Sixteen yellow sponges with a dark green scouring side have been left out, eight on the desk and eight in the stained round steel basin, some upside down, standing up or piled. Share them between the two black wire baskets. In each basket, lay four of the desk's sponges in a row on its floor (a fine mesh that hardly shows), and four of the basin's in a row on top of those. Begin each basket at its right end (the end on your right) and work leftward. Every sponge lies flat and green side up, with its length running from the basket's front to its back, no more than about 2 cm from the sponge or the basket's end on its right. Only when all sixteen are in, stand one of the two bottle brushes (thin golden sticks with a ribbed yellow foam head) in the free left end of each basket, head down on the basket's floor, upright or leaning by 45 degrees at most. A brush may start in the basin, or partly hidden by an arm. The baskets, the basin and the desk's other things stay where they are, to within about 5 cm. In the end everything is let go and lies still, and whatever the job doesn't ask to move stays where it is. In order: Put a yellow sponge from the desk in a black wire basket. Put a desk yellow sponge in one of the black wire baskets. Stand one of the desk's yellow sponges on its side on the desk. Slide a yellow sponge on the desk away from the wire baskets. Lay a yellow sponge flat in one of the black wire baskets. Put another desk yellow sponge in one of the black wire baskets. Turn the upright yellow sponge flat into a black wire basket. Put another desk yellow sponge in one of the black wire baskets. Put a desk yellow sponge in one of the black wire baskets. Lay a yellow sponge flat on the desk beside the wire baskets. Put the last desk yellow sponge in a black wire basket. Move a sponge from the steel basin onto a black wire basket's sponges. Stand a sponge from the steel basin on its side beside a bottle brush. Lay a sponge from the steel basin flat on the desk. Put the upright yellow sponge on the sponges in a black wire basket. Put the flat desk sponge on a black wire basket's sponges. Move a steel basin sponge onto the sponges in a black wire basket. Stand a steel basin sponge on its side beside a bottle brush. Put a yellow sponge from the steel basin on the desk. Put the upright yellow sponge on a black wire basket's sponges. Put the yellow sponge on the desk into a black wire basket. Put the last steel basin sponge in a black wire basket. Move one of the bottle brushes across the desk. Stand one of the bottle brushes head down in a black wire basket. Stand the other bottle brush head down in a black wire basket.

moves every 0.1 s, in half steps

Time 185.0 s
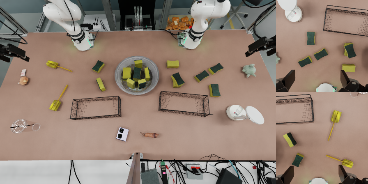C569 R359615335500599513400500497089e363565442 L633611335503599511400503500090e628563445

R506512501500502500488 L494514499500498500487
R512526501500504500488 L486526497500498500487
R531558515502508500488 L467562507498492500487
R547586529502514500500 L448592515496490502500
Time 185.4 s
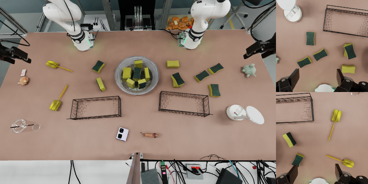C569 R360620336500599515400500498077e363565442 L631615334503599511400503498077e628563445

R569616553504520500500 L426628531494486501500
R583634575502522498500 L414646550494482501500
R589642594502524498500 L407654565492480503500
R588642604500526498500 L406654575492480503500
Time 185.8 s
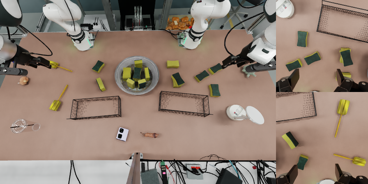C569 R371640342500598519400499507077e365564447 L619638336503599510401504490077e627562449

R585642609500528498500 L410652575489480505500
R583642611500528498500 L412650573489480505500
R581642613500528498500 L412650569490480503500
R579642613500528498500 L413648567490478503500
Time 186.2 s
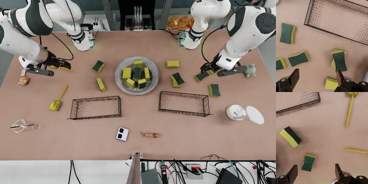C569 R383663356503598522402499519077e366563455 L606662344502600507402503481077e625562453

R577640614498528496500 L413648565490478503500
R577638614498528496500 L413646561492478503500
R574638618498528498500 L416644556492480503500
R574636618500528498500 L416646550494480503500
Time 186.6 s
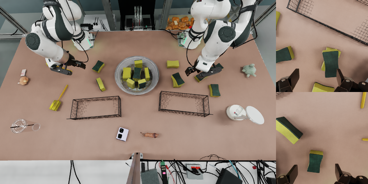C569 R394685371507597523405499530077e367563458 L593684352501600503404502471077e623562452

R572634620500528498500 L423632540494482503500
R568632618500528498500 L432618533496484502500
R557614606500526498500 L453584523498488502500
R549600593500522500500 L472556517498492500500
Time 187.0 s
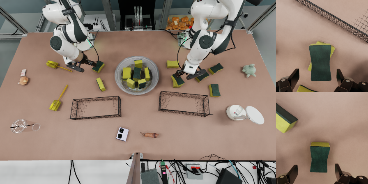C569 R404705388510597524409500541077e369563459 L582702358499600502407500464077e620563444

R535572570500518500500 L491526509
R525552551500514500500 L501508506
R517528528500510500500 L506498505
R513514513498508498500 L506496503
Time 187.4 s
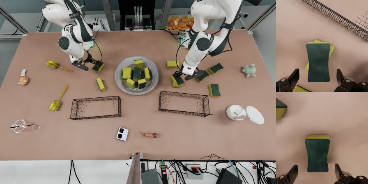C569 R407713396511596524411499545077e370563457 L581704359499600502407500462077e619564442

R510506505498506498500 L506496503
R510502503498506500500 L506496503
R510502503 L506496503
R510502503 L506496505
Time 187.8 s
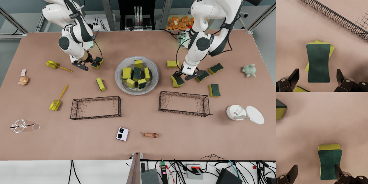C569 R407713396512596524411499546077e370563457 L581705358499600502407500462077e619564442

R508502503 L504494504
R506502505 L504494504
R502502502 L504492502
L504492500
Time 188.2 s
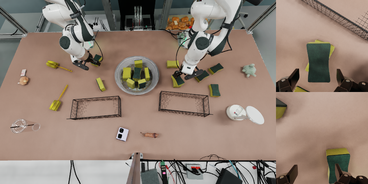C569 R408713396512597523412499547077e370563457 L581704359500600501407500462077e619564442

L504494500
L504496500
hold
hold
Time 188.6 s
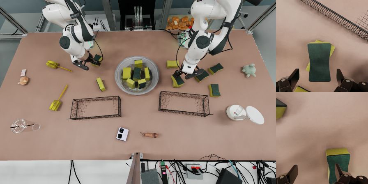C569 R408713396512597523412499547077e370563457 L582704359500600500407500462077e620564443

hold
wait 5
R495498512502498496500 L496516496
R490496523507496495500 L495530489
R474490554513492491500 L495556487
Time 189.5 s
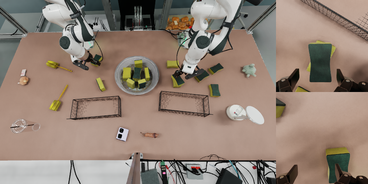C569 R408714398512596525412499547077e370563457 L582704359501600500407501463077e619564443

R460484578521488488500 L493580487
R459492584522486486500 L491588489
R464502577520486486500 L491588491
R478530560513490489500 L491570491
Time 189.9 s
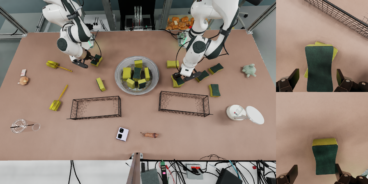C569 R403715408515592535410498543077e369563458 L582714359501600500407501463077e618566435

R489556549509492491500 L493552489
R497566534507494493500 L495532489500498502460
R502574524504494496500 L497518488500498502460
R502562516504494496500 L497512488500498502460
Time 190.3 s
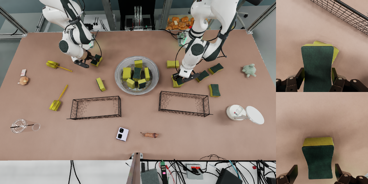C569 R402723414517591537410500543077e370564452 L582717359501600500407501463054e618567432

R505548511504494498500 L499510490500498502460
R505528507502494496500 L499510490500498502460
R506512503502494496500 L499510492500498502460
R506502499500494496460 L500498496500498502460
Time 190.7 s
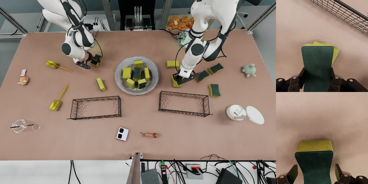C569 R401727415516591538409499542077e372565445 L582717359501600500407501463050e618567432

R506500499500496496460 L502486500
R506498499500496496460 L497456488498502504490
R504498500500496496460 L491426475497506506490
R504498500500494496460 L472406439497518512490
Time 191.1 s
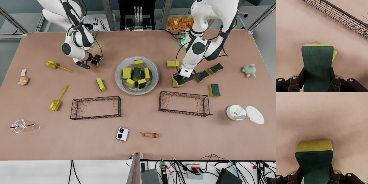C569 R402727415517591538409499542051e372565445 L582713357500600499406500465050e618566434

R504498500500494496460 L455396407498528516490
R502486504500494496460 L435418373498540522490
R497476508500494496490 L421450349499546526490
R497442492500494498490 L412486336503550528490
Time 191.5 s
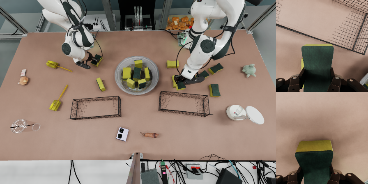C569 R402727416517591539409499542051e372565447 L576697341492600494402491484050e619566435

R495410473500492500490 L407518328507550531490
R492386423500488504490 L410538338509544529490
R486374378497486508490 L415546352511540527490
R481394335497482512490 L429542386510528523490
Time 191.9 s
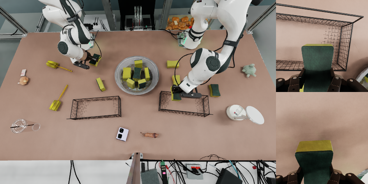C569 R403713405514591539406499535051e369564453 L567698320482598498402482506050e618574418

R475422310499480514490 L440532415510520519490
R474456298502480516490 L455522449509512515490
R475484292506478519490 L465514472507508513490
R475502290510478519490 L473512487505504511490
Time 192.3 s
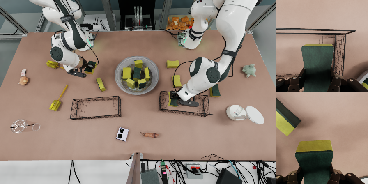C569 R402702377504594535403495524051e370566443 L563700312479598501403479511050e618579410

R474510286510478519490 L477512494505504511490
R472510286508478521490 L478514496507502509490
R468506286506478521490 L480516496507502509490
R465500289504478521490 L483516494505502509490
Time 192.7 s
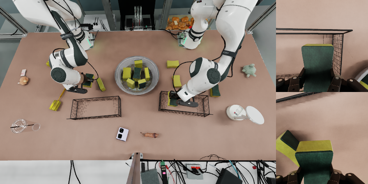C569 R401702348493593535402488513051e373575420 L562700312476597502404476512050e617580409

R463496291504478521490 L487514493503502506490
R461494297502476520490 L492510495
R460494301502474520490 L496504496
R462498321500476520490
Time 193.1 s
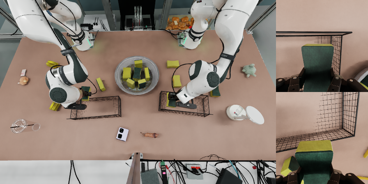C569 R400700320484593533402482502051e376589402 L560702311474596504404474512050e617582407

R464500339500480518490 L502494502
R466504378500486516490 L502494504
R465504408503488514490 L504496504
R464502440503492514490 L504496504
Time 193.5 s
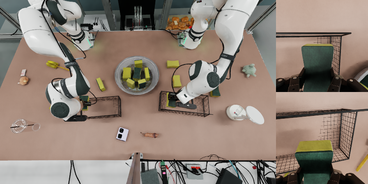C569 R400700304479593531402479496051e380603392 L560702311474596504404474512050e617582406

R464498462501494512490 L504496504
R462496476501496512490 L504496504
R461494486501496510490 L504496504
R459494490503498510490 L504496504
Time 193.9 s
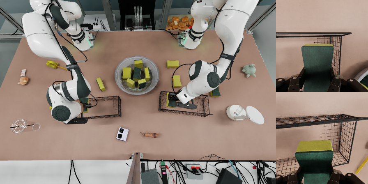C569 R400701302478593531403478495051e381608390 L560702311474596504404474512050e617582406

R459494492503498510490 L504496504
R467498493501498508490 L502496504
R481502494 L502498504
R492504497 L502498504
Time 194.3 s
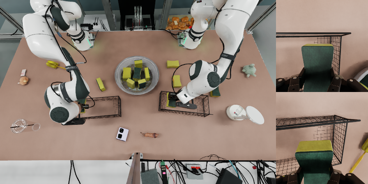C569 R395700300474591531403475494051e381609389 L560701311474596504404474512050e617582407

L502500504
L502502504
L502502504
L502502504
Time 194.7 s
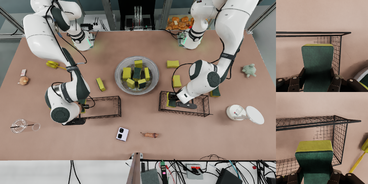C569 R395700300474591531404474493051e381609389 L560701311474596504404474512050e617582407

hold
hold
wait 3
R492512495 L497514494
R487526489 L491528491
